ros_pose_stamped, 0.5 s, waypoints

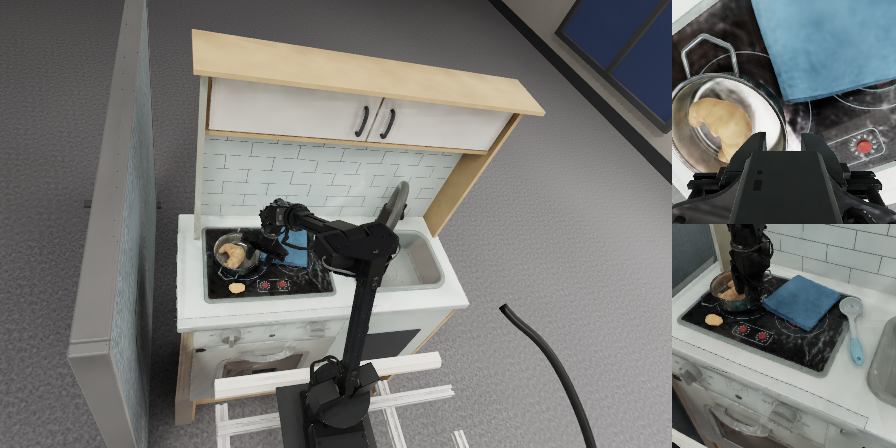R 309 98 45, 6 11 -99, -46 -88 -12, 25. Camera -207 242 763, 61 -33 -72, -20 -94 27
pose: {position: {x: 0.3091, y: 0.0980, z: 0.0448}, orientation: {x: -0.969, y: 0.239, z: -0.015, w: 0.059}}
gripper: {position: 0.0252}

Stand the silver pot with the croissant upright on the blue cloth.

pose: {position: {x: 0.3115, y: 0.0981, z: 0.0273}, orientation: {x: -0.968, y: 0.243, z: -0.015, w: 0.059}}
gripper: {position: 0.0000}
